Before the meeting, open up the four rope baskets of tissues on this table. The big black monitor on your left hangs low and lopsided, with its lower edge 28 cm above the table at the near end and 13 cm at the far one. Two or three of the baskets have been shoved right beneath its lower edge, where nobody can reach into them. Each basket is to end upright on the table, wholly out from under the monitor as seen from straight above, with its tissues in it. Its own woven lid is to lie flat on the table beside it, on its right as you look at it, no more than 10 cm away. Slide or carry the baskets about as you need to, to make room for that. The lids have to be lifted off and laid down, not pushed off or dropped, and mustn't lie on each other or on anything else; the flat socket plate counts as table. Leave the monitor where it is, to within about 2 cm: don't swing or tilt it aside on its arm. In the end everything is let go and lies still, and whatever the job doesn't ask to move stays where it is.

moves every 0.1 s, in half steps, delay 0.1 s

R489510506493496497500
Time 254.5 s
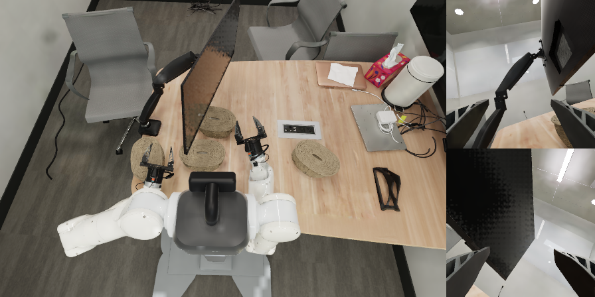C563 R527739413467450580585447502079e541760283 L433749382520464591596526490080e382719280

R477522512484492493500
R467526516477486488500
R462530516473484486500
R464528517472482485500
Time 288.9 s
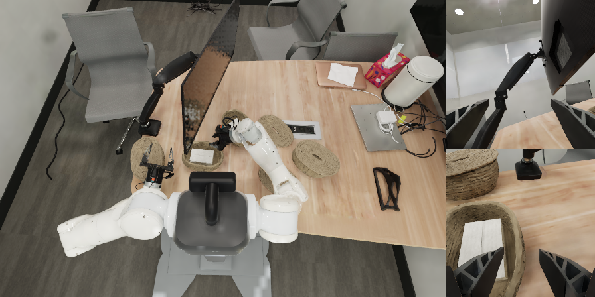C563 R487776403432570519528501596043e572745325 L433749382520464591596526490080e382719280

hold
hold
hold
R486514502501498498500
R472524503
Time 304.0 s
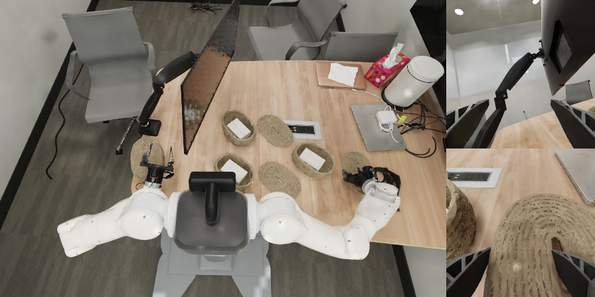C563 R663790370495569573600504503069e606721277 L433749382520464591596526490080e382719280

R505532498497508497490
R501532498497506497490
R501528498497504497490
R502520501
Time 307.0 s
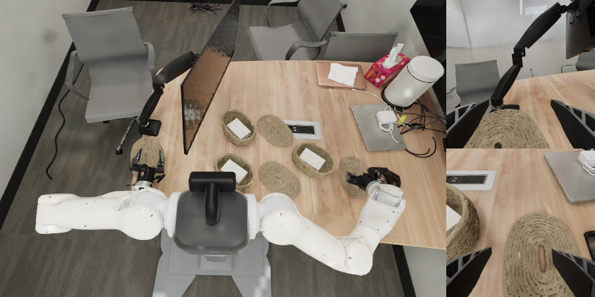C563 R663778362501571570600501497075e605718266 L417759381502506600599512497080e374693295

R500438485 L476518494468490492500
R499448488 L475520493466490493500
R500470496 L476516496468490492500
R501486503 L476516496468490492500
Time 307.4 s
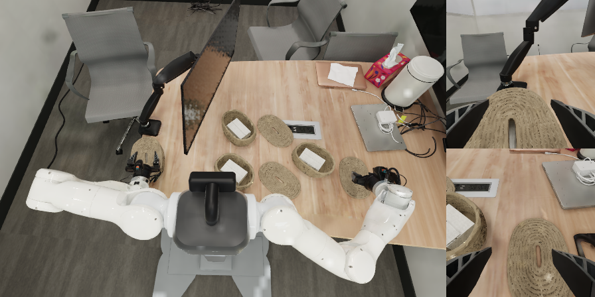C563 R663768359501571570600501497075e604716261 L411764379494530595600506504080e376676307

R500494504 L473516497468490492500e521432512
R500494504 L472514498468490492500e518440490
R500494504 L469514497470490493500
R500494504 L472512498476492494500
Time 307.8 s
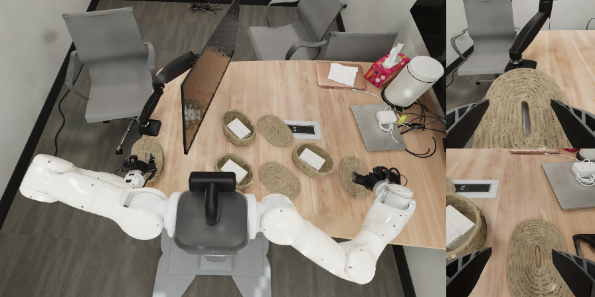C563 R663768359501571570600501497075e604715261 L405769378489553584599502511080e381663310

R499494502 L477510498482494496500
R499496502 L478508499486494498500
L482506501490496498500
L486506502492498499500
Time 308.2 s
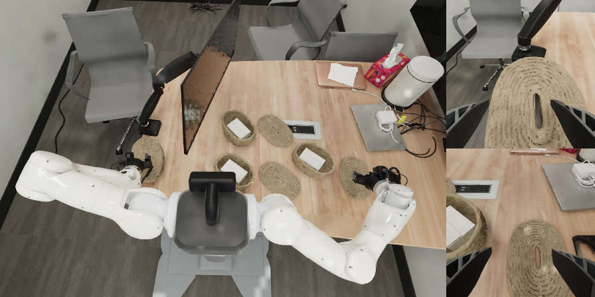C563 R663767359501571571600501497075e604715261 L401771377488564576599500516080e383657309

L487506501494498499500
L488502501495498498500
L488504501494498499500
L487504501496498500500
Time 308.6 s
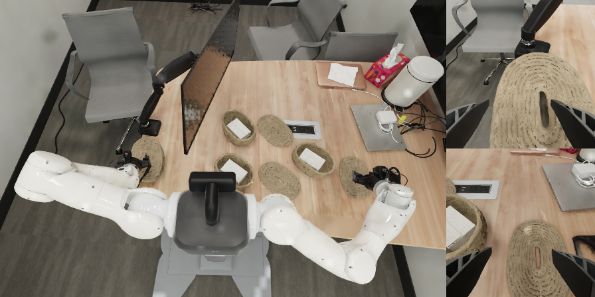C563 R663767359501571571600501497075e604715261 L399773377488568572598500517080e383656309

L491504500494498499500
L494502499
L498496505
hold
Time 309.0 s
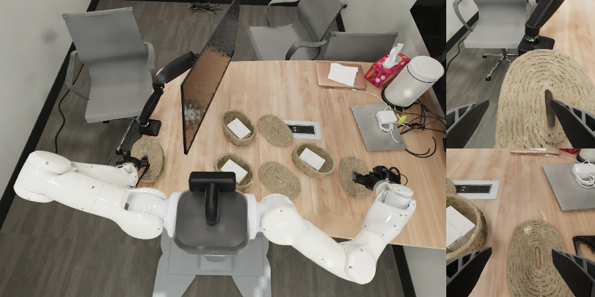C563 R663767359501571571600501497075e604715261 L397774377487571569598500519080e384656308

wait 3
L500510509
L500520515
L500520509
L501518503
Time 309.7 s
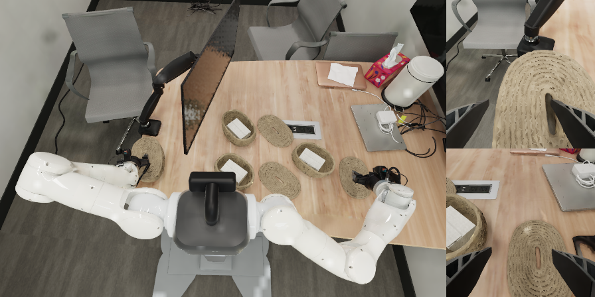C563 R663767359501571571600501497075e604715261 L397775379487571569598500518080e382658309

L500518500
L499520497
L499514497
L499512497
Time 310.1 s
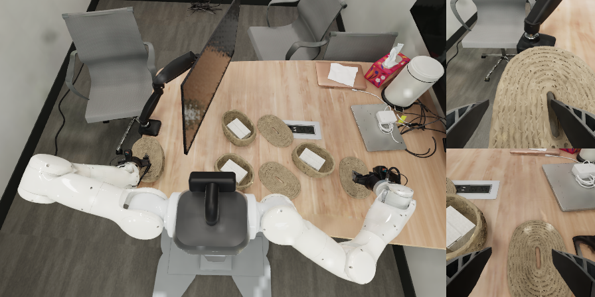C563 R663767359501571571600501497075e604715261 L397778379487571570598500518080e381662309

L501512498
L499514497
L499514497
L499512497
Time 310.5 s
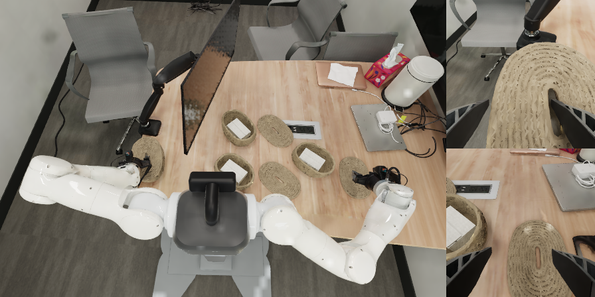C563 R663767359501571571600501497075e604715261 L397780379487571570598500518080e380664309

L501508498500498500475
L501504498500498500475
L501502498501500498485
L499502497500500500486
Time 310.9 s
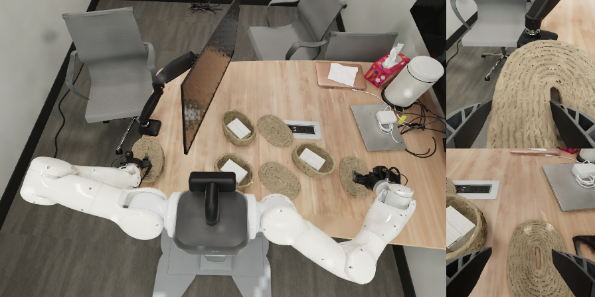C563 R663767359501571571600501497074e604715261 L397781379487570570598500519069e379666309

L499502497500500500486
L501502498500500500486
hold
hold
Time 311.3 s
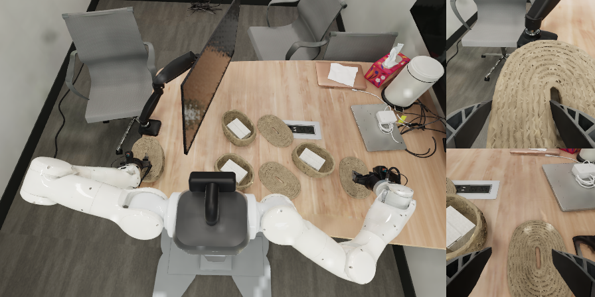C563 R663767359501571571600501497074e604715261 L397781379487570570598500519069e379665309

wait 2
L501484498
L501468498
L516460507
L533464510504504502490
L554476511505506502490
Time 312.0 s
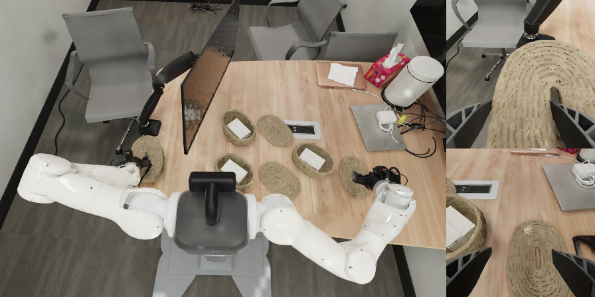C563 R663767359501571571600501497074e604715261 L399777379487571570598500519069e381661309

L566484514505506502490
L575494514504506500490
L573494513504508500490
L574496511504506500490
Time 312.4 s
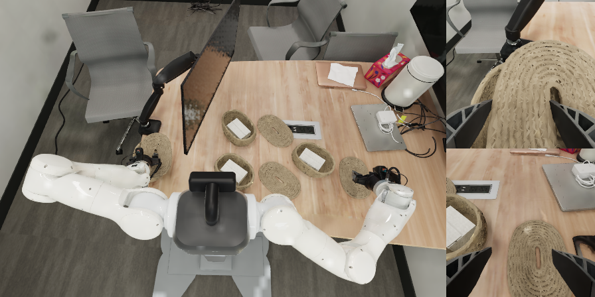C563 R663767359501571571600501497074e604715261 L411774381488568572599502515069e380667311

L574496511504506502490e479576497
L576500508503506499490e490568513
L572500506503504499490
L574506502501506498490
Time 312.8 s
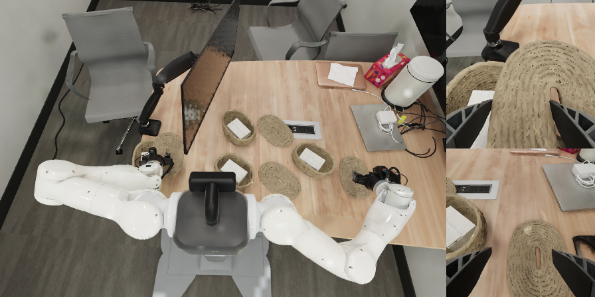C563 R663767359501571571600501497074e604715261 L425774383490567574599503511069e378678314

L577510500499508497490
L570522494
L567530493500504500490
L555544490498504499490
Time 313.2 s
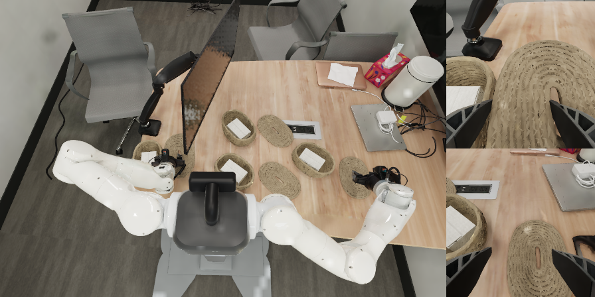C563 R663767359501571571600501497074e604715261 L439777382493567574600502508069e386681332

L547550488496504498490e568520579
L534556487e569520571
L526554490497504501490
L514540493
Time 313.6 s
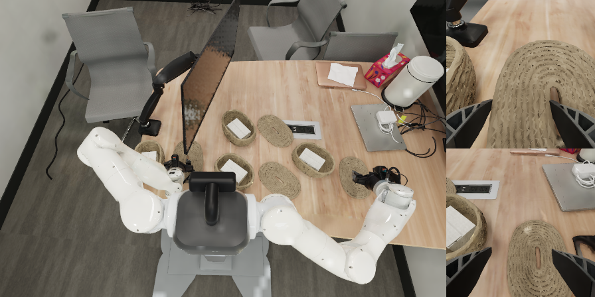C563 R663767359501571571600501497074e604715261 L448788379495569573600501506069e399686346

L510530498
L510530498499500497490e535510525
L508530497e541504527
L504524500
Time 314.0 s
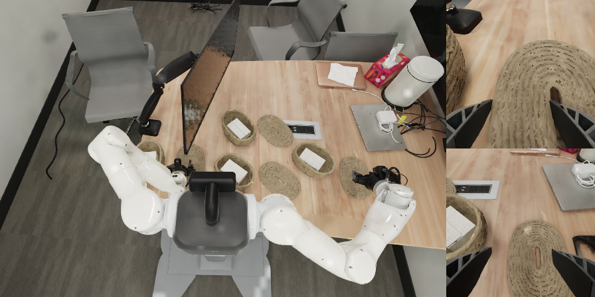C563 R663767359501571571600501497074e604715261 L450795378495570571600500506069e405691351

L504516502
L502512501
L501512503
L501512503
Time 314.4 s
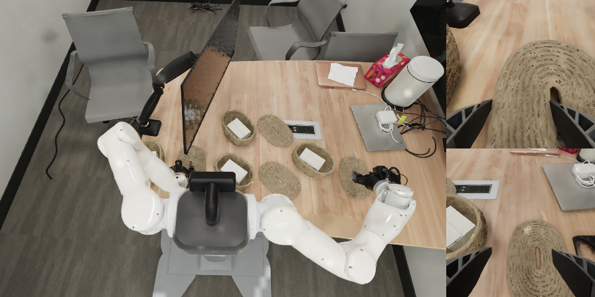C563 R663767359501571571600501497074e604715261 L450799377496570571600500506069e412691355

L501510503
L503510503e516500507
L503510503e516500507
L501506503e509500504
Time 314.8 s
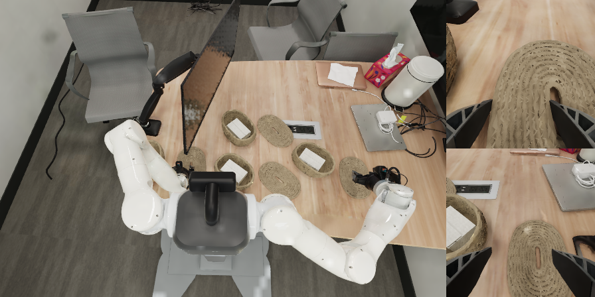C563 R663767359501571571600501497074e604715261 L450801377495570571600500506069e417691358

L501502503500502500514e496500498
L501500503500500500505
hold
hold
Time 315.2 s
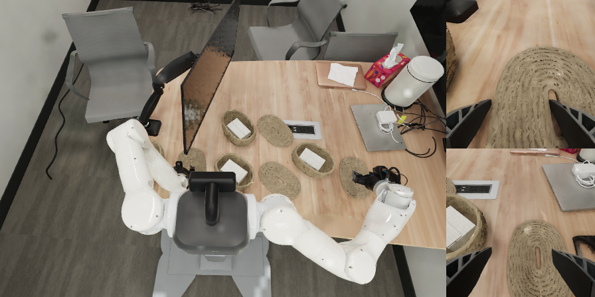C563 R663767359501571571600501497074e604715261 L450801377496570571600500506074e418690358

hold
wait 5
L502484501
L502470501
L500452511499502497500e446462474
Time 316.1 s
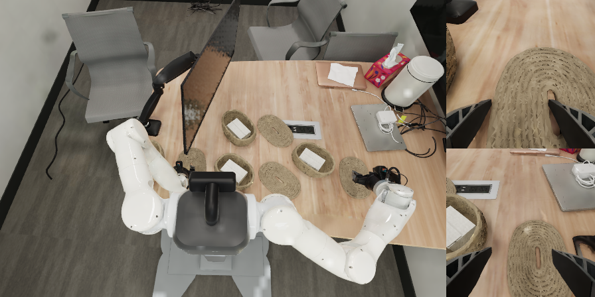C563 R663767359501571571600501497074e604715261 L451800377496570571600500506074e417689357

L494442517496502494500e420454458
L490434526497498492500
L491436531499500493500
L481440533
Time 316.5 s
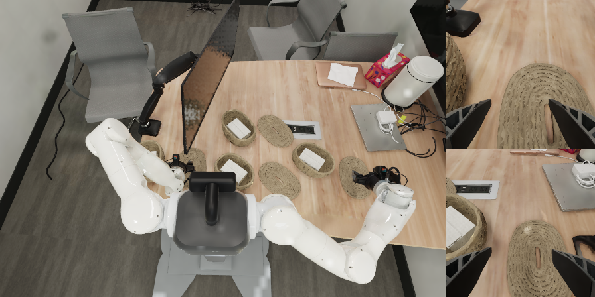C563 R663767359501571571600501497074e604715261 L449789380499572569600497505074e405679350

L468444527e438454437
L461446524e441458432
L458448521
L454448519504498502500
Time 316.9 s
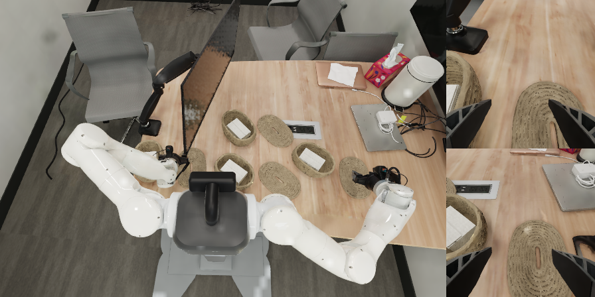C563 R663767359501571571600501497074e604715261 L443779385500572569600496504074e394670339

L452450518505498504500
L455452517504498506500
L456454515504498506500
L476472509
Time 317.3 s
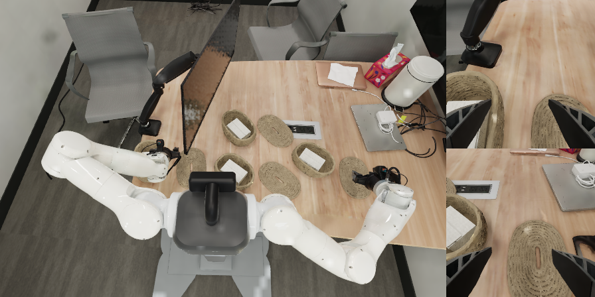C563 R663767359501571571600501497074e604715261 L433769388497571570600499505074e388663328

L492490503
hold
hold
L501496503
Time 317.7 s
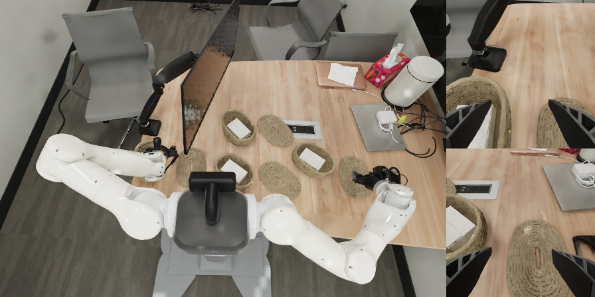C563 R663767359501571571600501497074e604715261 L431767389496571571600500506074e387661324

L501496503
hold
hold
hold
hold
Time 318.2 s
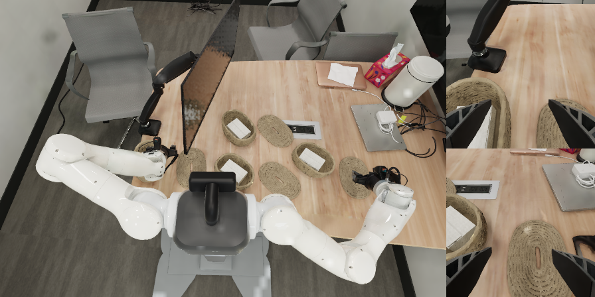C563 R663767359501571571600501497074e604715261 L431767389496570571600500506074e387661324

hold
hold
hold
hold
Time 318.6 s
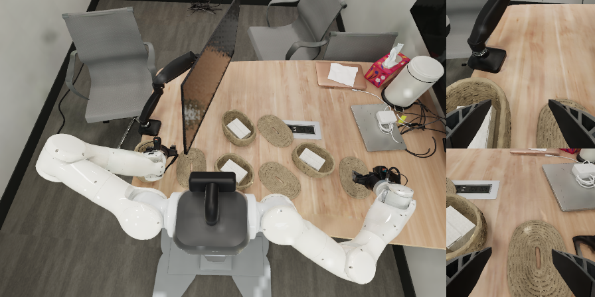C563 R663767359501571571600501497074e604715261 L431767389496570571600500506074e387661324

hold
hold
hold
hold
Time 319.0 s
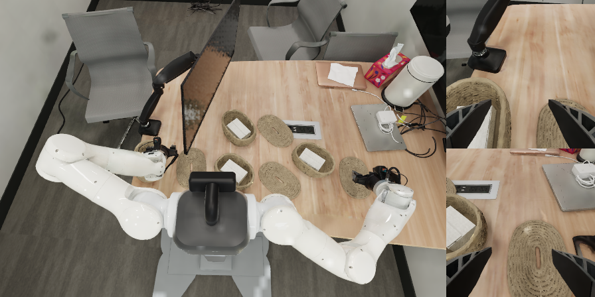C563 R663767359501571571600501497074e604715261 L431767389496570571600500506074e387661324

done
